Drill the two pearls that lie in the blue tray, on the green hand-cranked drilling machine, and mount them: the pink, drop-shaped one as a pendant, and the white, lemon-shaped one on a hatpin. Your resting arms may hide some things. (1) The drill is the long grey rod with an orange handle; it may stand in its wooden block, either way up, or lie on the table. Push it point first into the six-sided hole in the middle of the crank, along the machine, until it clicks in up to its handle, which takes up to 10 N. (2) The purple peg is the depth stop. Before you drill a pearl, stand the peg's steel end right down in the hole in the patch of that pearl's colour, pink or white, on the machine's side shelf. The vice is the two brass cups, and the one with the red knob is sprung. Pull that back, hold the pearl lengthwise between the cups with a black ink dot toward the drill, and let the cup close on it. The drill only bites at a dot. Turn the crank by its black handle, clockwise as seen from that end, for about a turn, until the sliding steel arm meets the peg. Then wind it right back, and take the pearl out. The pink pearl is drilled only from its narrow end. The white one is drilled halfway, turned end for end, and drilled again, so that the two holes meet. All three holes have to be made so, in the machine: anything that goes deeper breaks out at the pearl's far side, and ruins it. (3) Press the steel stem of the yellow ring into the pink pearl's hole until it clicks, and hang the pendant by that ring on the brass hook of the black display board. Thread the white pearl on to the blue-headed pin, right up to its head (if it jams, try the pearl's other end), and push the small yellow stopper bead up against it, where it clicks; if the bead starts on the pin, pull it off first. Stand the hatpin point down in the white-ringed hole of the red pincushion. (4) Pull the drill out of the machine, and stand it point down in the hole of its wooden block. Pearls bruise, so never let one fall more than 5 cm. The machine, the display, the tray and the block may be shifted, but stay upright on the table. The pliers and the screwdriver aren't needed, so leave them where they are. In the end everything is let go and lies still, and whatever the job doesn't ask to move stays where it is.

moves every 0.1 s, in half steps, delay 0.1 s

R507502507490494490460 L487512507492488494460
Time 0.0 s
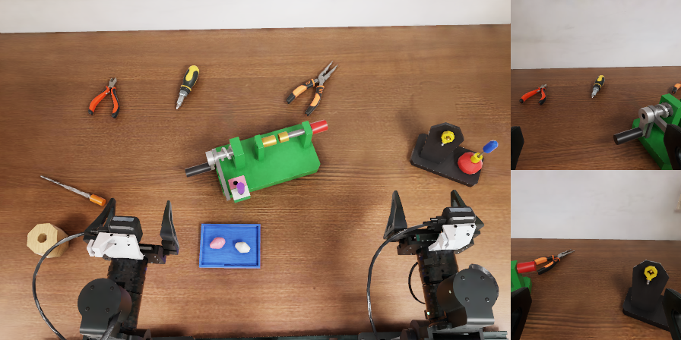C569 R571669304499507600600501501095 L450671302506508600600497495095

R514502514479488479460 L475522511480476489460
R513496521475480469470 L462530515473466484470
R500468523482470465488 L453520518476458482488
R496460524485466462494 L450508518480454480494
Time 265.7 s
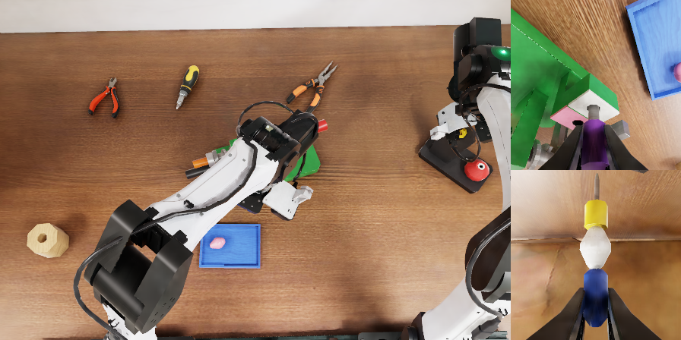C569 R611665334572569506496496600015 L492695313477597511460500408015

R520484469499496470490
R513508484501498482490
R507526493504500490490
R504530496504500493490
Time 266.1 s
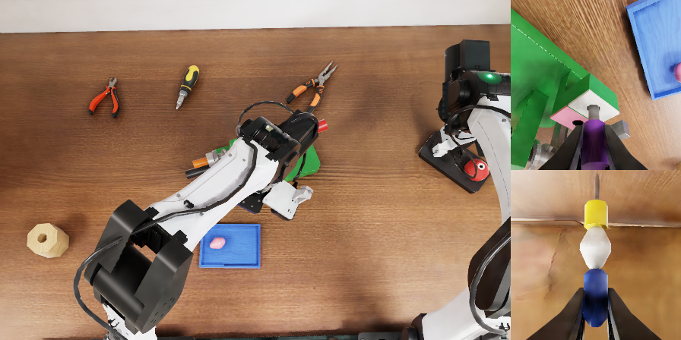C569 R614668330580560506493499600015 L492695313477597511460500408015

R501526499504500496490
R501510499
R501508501
R501510504
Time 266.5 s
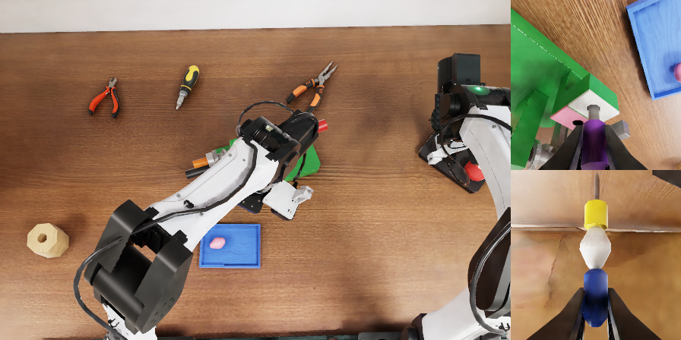C569 R614674330581559507493498600015 L493695313477597511460500408014

R501514501
R501516501
R501516501
R501510501
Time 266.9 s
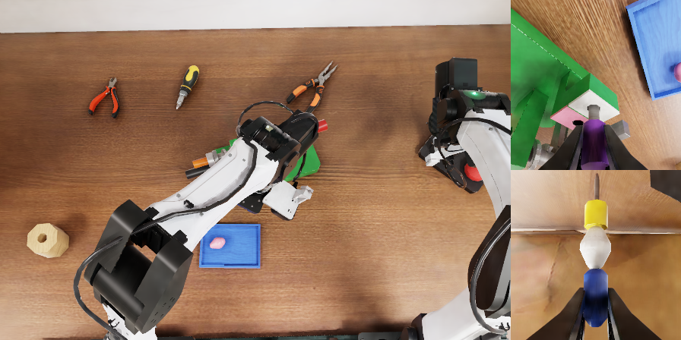C569 R614677330581559507493497600015 L493695313477597511460500408014

R501510501
R501512504
R501512504
R501510501
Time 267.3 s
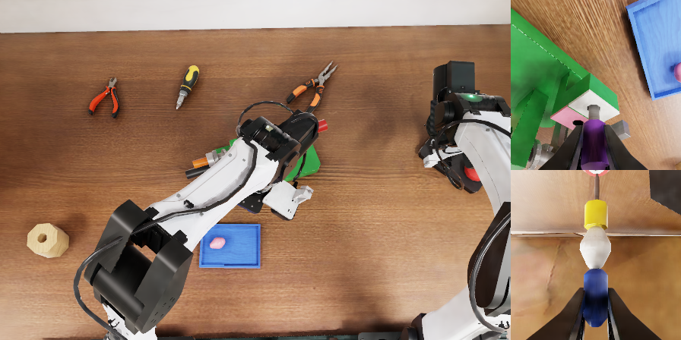C569 R614679330581558508493497600015 L493695314477597511460500408014

R501502501
hold
R501498504
R501498504
hold
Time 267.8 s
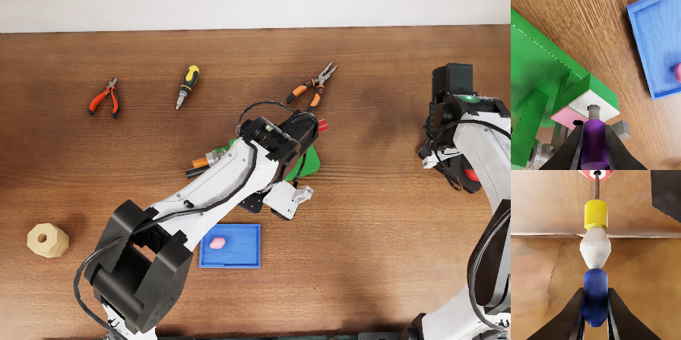C569 R614680330581558507493497600015 L493695314477597511460500408014

hold
hold
hold
R508506503 L500492503
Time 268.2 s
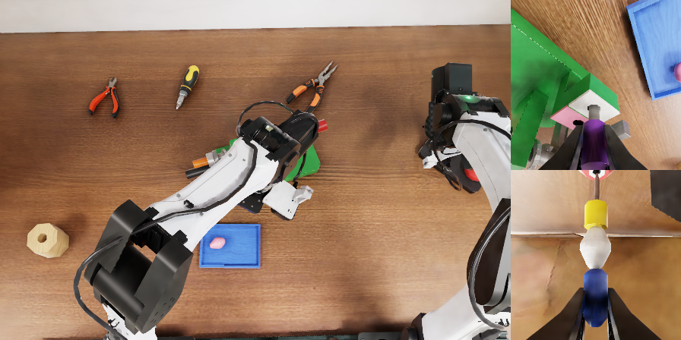C569 R614680330581558507493497600015 L493695314477597511460500408014

R517512503 L500484503
R517514497 L501484504503500500490
R516516490 L501482504
R516512490 L503478506
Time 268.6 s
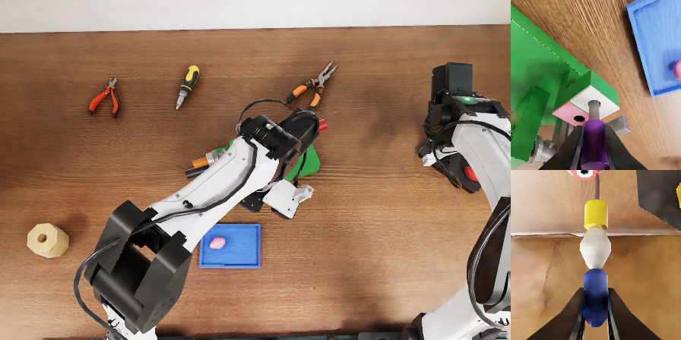C569 R615681332582557510491495600015 L493694314477597511460500408014

R514512492 L503476506504500499490
R511510492 L501478507506500497490
R511510492 L503476508506500497490
R509508492 L503470508507502499490
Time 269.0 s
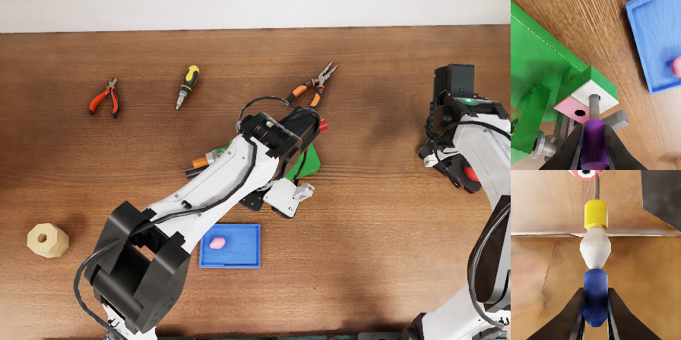C569 R616681332582557510491496600015 L493692314476597510460500408014

R509508492 L503474508507502499490
R509508492 L501480507506500497490
R509508492 L500484503
R507506493 L501484501
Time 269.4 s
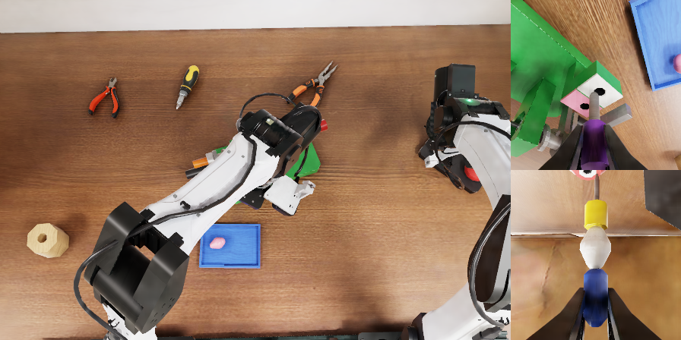C569 R616682332582557509492497600015 L493691315477597512460501408014

R503504497 L500484500
L500486500
L500486500
L500488500
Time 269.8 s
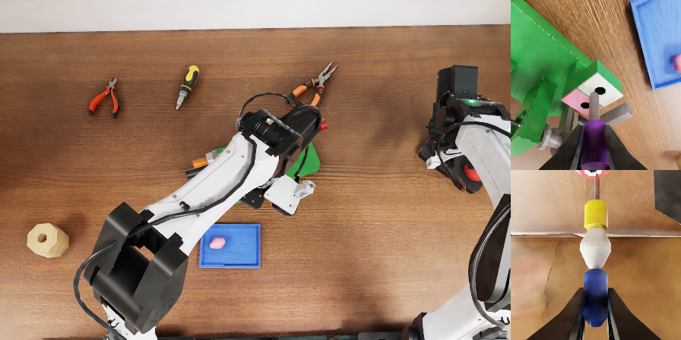C569 R617682331582557508492497600015 L493690315477597512460502408014

L500490500
L500496500
hold
hold
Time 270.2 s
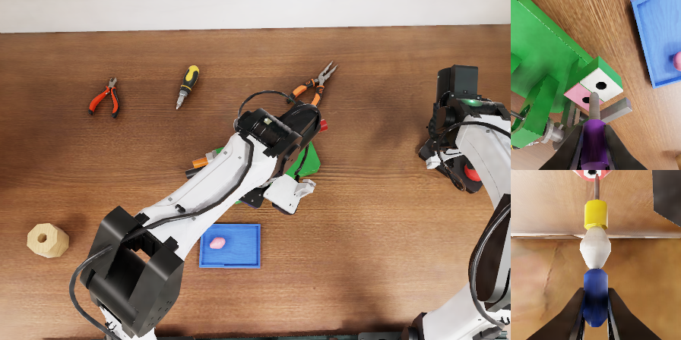C569 R617682331581558508492497600015 L493689315478597513460503408014

hold
R501500496 L496496504
R503500492 L493492507
R503500492 L489492514
R501496496 L487496518497502500490
R501492499 L486500517494502500490
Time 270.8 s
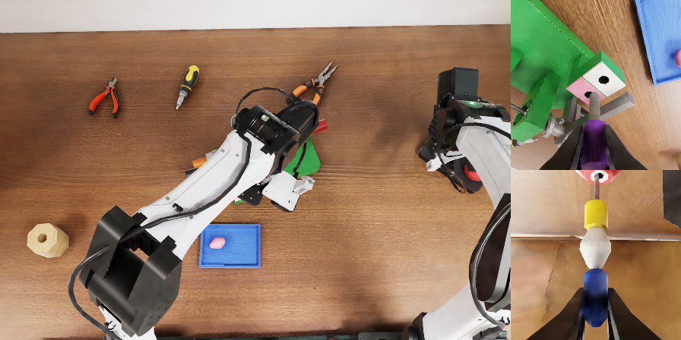C569 R617683330581558507492498600015 L492688316478597513461504408014

R500492500 L487504516492504500490
R499492499 L490510513490504501490
R499492499 L496522507490504501490
R499492499 L500534500490506501490
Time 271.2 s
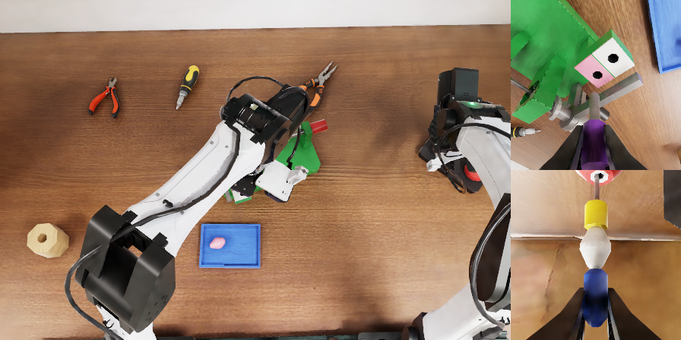C569 R617683330581558507492498600015 L490685319478597514462505408014

R499492499 L501536496489506503490
R500492500 L500536494489504503490
R500494500 L500536494489504503490
R500494500 L500536494489504503490
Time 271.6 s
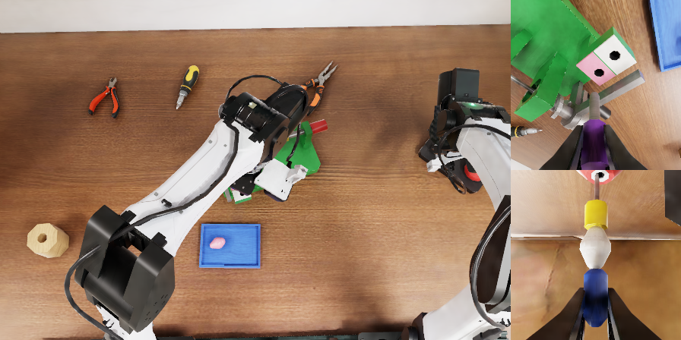C569 R617683330581558508492498600015 L489684319479597514462505408014

R500496500 L500536494489504503490
L500536494489502503490
L500532494490502504490
L497522494493502501490
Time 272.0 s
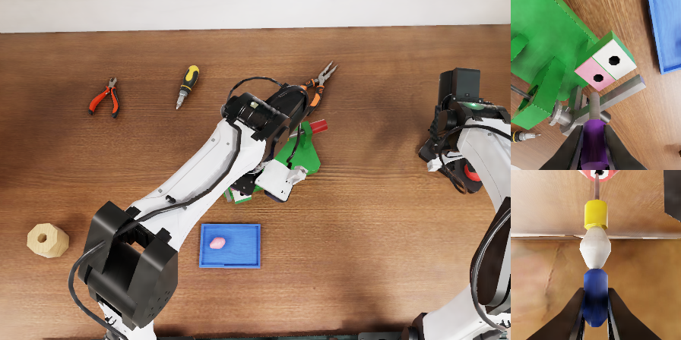C569 R617683330581558508492497600015 L490687319478597512461502408014

L499510496
hold
hold
hold
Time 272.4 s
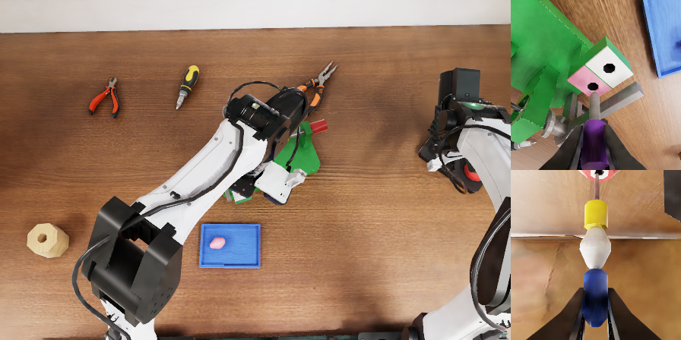C569 R617683330581558508492497600015 L489689318478597509460500408014

R500502503 L501502501
R499504504 L503506503
R500508506 L501504501
R501512504 L500504500
R501516504
R499522501
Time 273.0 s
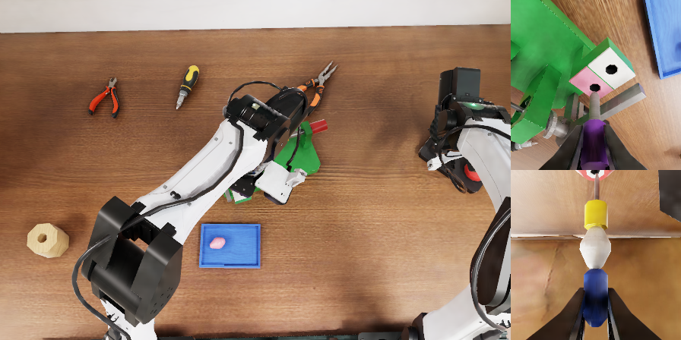C569 R617682331581558509492496600015 L490689319478597510460500408014

R500522500
R500520500
R500518500
R500518500
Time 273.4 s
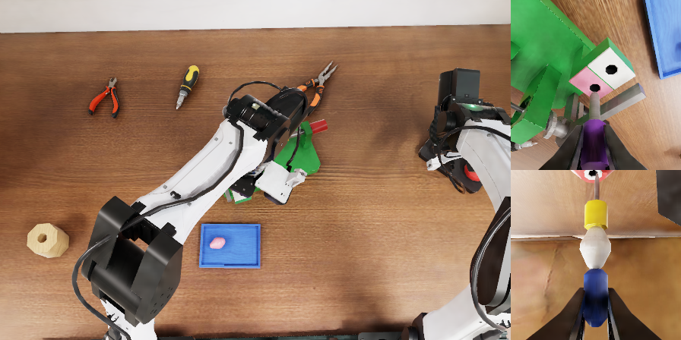C569 R617683331581557509492495600015 L490690319478597510460500408014

R500518500
R500518500
R499516499
R500516500
R500514500
R500512500
R499512499
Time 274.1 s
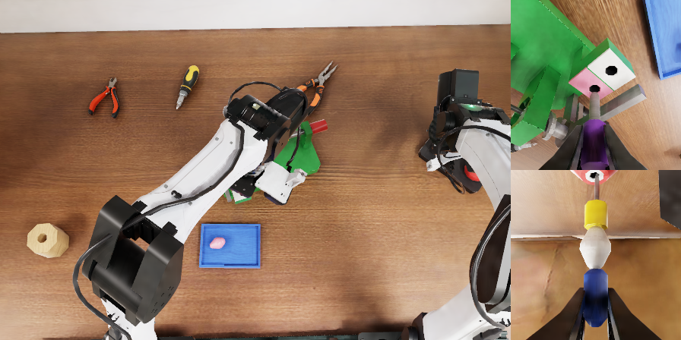C569 R617684331582557509492496600015 L490690319478597509460500408014

R497510500
hold
R500496500
R500496500
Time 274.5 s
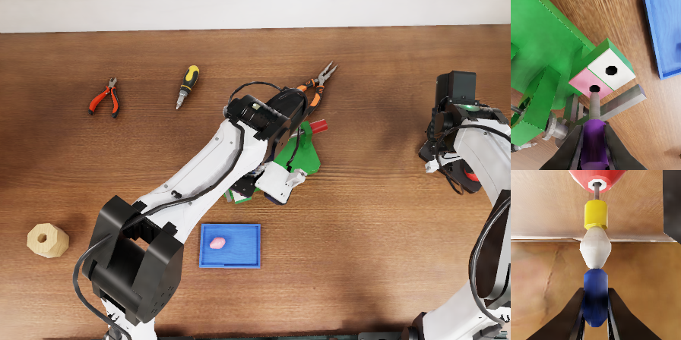C569 R617686331582557508492498600015 L490690319478597509460500408014

R500496500
R499496501
R499496501
R499496501
R500496500
R500496500
R499496501
R499496501
R500496500
R500496500
R499504501 L500502500
R499512501 L500504500499500501490
R500518500 L500506500
R500520500 L500508500497500503490
R500522500 L500506500
R500520500 L500506500497500503490
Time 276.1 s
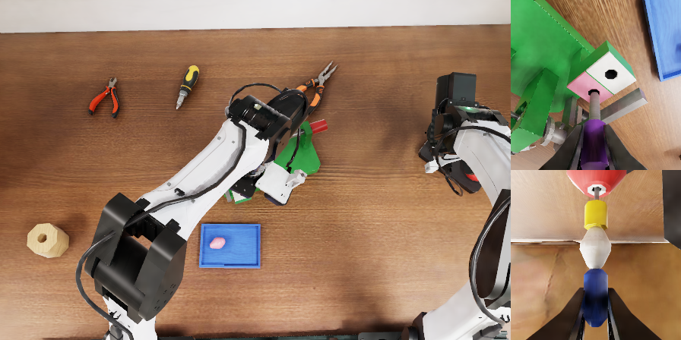C569 R618687331581558508493497600015 L490691319477597508460498408014

R500522500 L501506499
R500520500 L501508499
R500518500 L500508497497500503490
R500516500 L499506496
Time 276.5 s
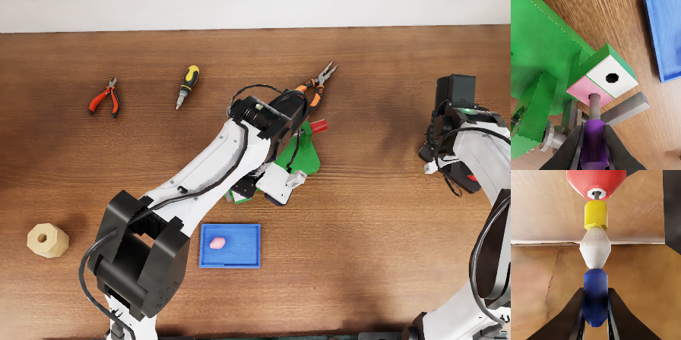C569 R618687330581558508493496600015 L490692319476597508460497408014

R500516500 L499504496
R500516500
R500514500
R500512500
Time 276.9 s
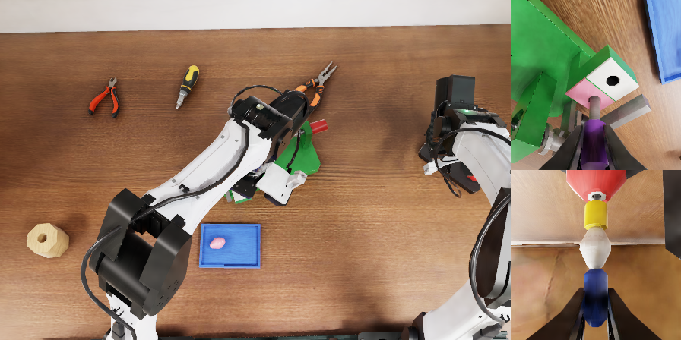C569 R618688331581558508493496600015 L490693319476597507460497408014

R500506500
hold
hold
hold
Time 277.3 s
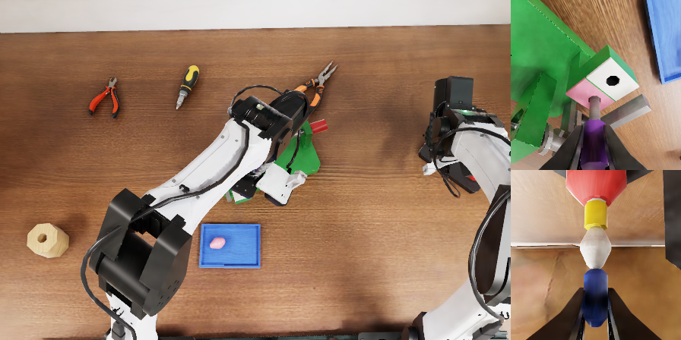C569 R618689331581558508493497600015 L490693319476597507460497408014

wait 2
R500500500499500499522 L500506500
R500500500499500499522 L503512500
R500498500499500499515 L503514500
R500496500 L501514501
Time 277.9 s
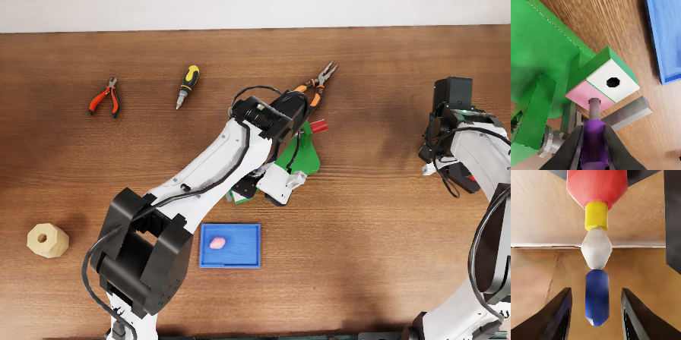C569 R618690331581558507493497600035 L490694319476597507460496408014

R500496500 L500508500
R500496500 L499506499
R500496500 L499504499500500500518
R500496500 L500504497500500500518
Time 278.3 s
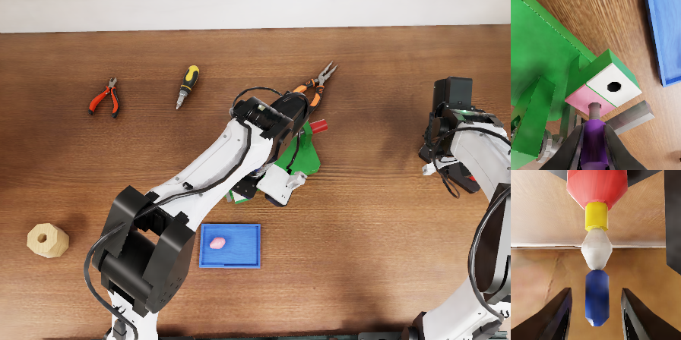C569 R618690331581558507493497600036 L490695319475597506460496408016

R500496500 L501504499500500500513
R500496500
R500496500
R501496501
R501496501
R501496501
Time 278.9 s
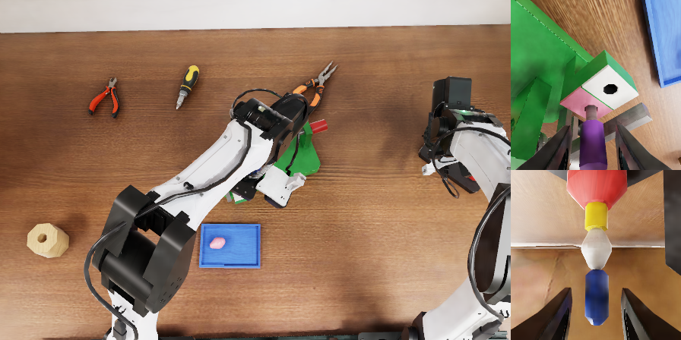C569 R617690331581558507493498600036 L489695318475597505460495408030

hold
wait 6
R477474500507502504508 L508460497501494496521
R456450498511504509508 L516422493501490493521
R452448508528510517500 L514412483504478482510
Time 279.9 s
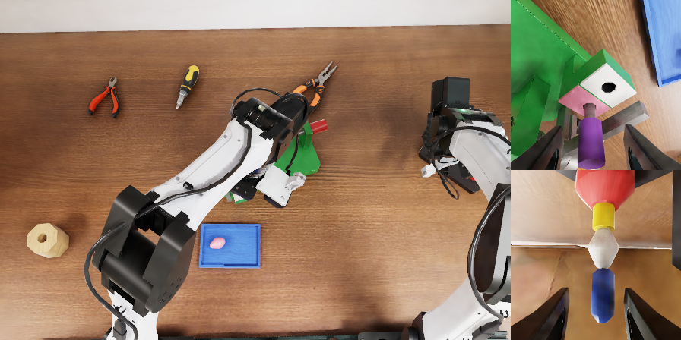C569 R616689329581558505493501600041 L489693318474597504462494408046

R460450517545516526500 L510424473509468472500
R465462515549520533500 L490446448507460468500
R459474513547520538500 L475460432506456466500
R455482514545522543500 L469474429504452465500
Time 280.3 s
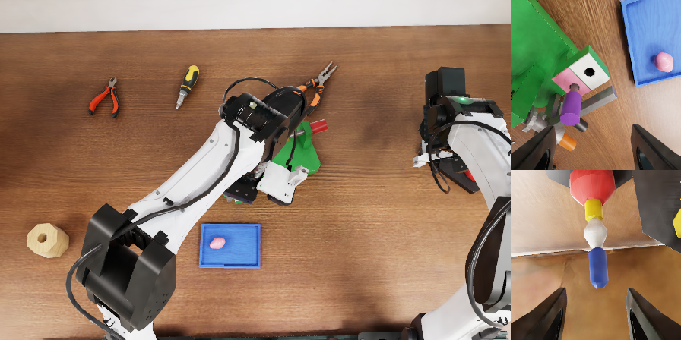C569 R610684330576565507500488599043 L489685312483599503474499403051

R452486517544522544500 L465482431503452466500
R450488518544524544500 L469494432503452466500
R450490518542526545500 L471502433503452466500
R448490518539526545500 L475520443502452465500
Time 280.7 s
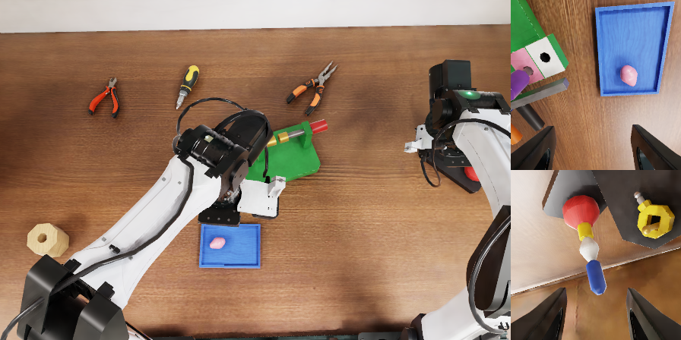C569 R605684331565575511515473595043 L484685301498600504497504400051

R448490518539528545500 L479534450502452465500
R448490518538528547500 L486548460500452466500
R448488518535528547500 L490554465499454467500
R448488518532530547500 L496560476497458469500
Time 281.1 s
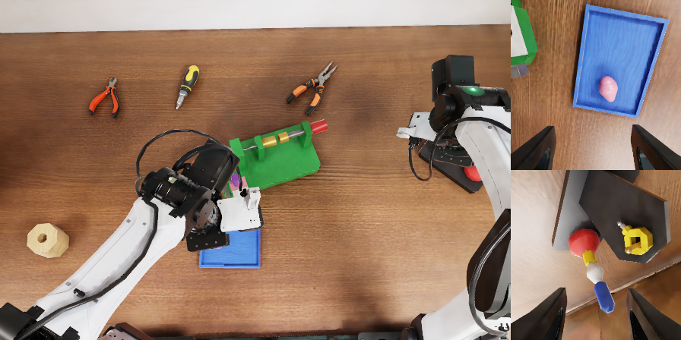C569 R599685333552584513534465588043 L480694294513599508521505402051

R450486518532530547500 L500566480497462472500
R462486515527524538500 L503544486497474480500
R462486513524524538500 L501516487496484487500
R459484515524526541500 L503494500500490492500
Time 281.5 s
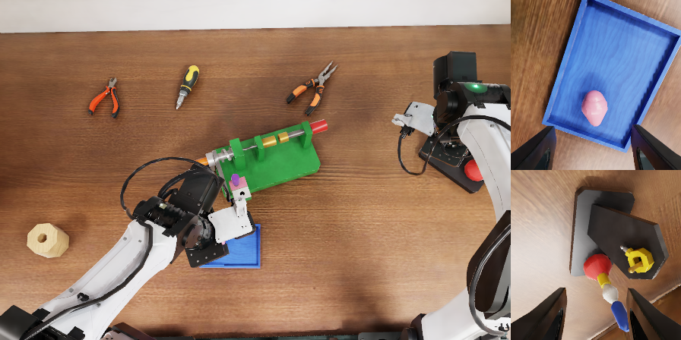C569 R593686334539591516551465579043 L479705291522597510538501407051

R455484517525530545500 L501490504501494493500
R453486518522534548500 L500490503503496494500
R455486517521536550500 L500490503503496494500
R453488518520536551500 L500490503503498494500
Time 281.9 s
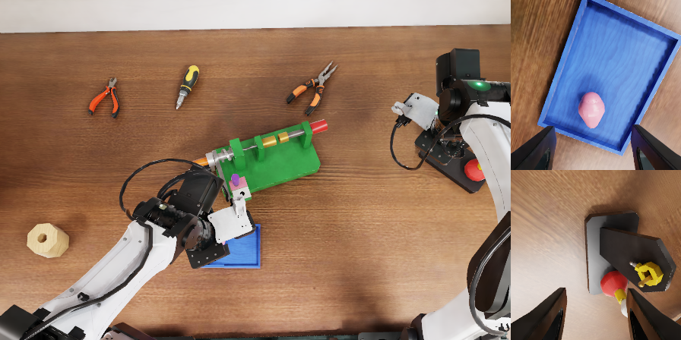C569 R588686336526595518567469568043 L480705291523597510540500408051

R452492517517536551500 L500492503
R450494515514536551500 L501494501
R450494518511536551500
R450496518510538552500
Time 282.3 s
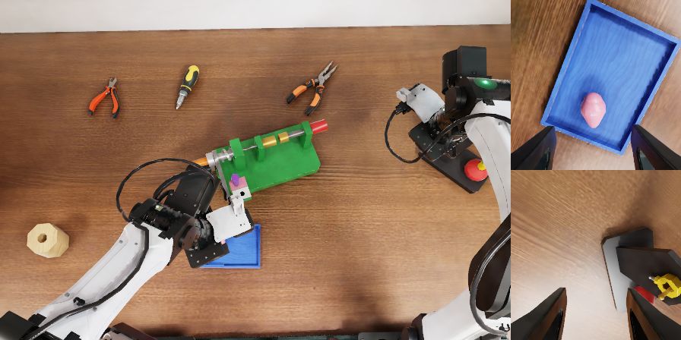C569 R583686337510597521582480553043 L480704291525596511541500409051

R450498518505538554500
R450502518503536554500
R450502518500536554500
R449500517500536554500
